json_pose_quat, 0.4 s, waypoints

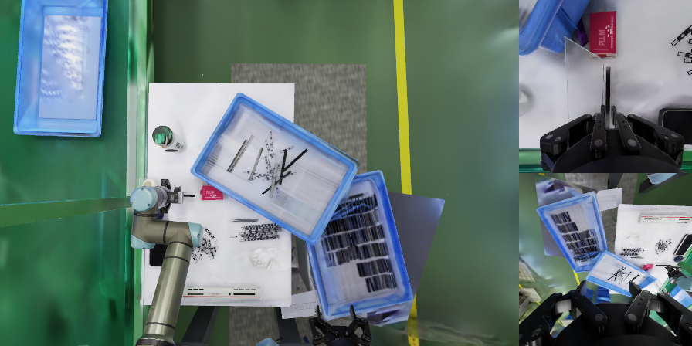R 379 -277 435, 48 -2 -88, 1 100 -1, 88. L 667 284 25, 0 0 -100, -100 1 0, 15. Camera 707 -73 1323, 4 0 -100, 0 -100 0
{"right": {"position": [0.379, -0.277, 0.435], "rotation": [0.248, 0.004, 0.969, -0.007], "gripper": 0.088}, "left": {"position": [0.667, 0.284, 0.025], "rotation": [0.002, -0.704, 0.710, -0.001], "gripper": 0.015}}

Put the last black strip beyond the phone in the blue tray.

{"left": {"position": [0.666, 0.284, 0.008], "rotation": [0.002, -0.704, 0.710, 0.000]}}
